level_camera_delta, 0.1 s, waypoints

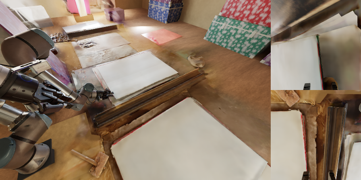R -260 322 211, 40 88 25, -51 -1 86, 30. L -242 810 633, 74 52 42, -45 85 -27, 33. Camera 845, 1 76 65, 100 -1 0

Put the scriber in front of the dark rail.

R500500500500500500499 L503503492500500501499
